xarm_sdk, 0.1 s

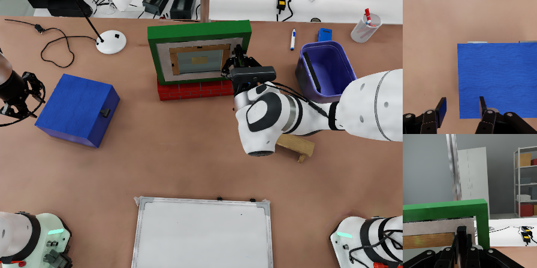R 548 -112 285, 99 12 -3, 11 -99 -6, 14. L 358 507 244, 0 0 -100, 97 -25 0, 50. Camera 0 2 927, 38 0 -93, 1 -100 1
right.set_servo_cartesian([548.2, -111.8, 285.3, -118.7, -86.0, -54.6])
right.set_gripper_position(138)
left.set_servo_cartesian([357.9, 507.1, 243.8, 179.8, -0.1, 75.7])
left.set_gripper_position(475)

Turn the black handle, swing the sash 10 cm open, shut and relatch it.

right.set_servo_cartesian([538.2, -115.0, 282.4, -123.0, -85.5, -50.4])
right.set_gripper_position(377)
left.set_servo_cartesian([357.9, 506.9, 243.8, 179.8, -0.1, 75.7])
left.set_gripper_position(473)
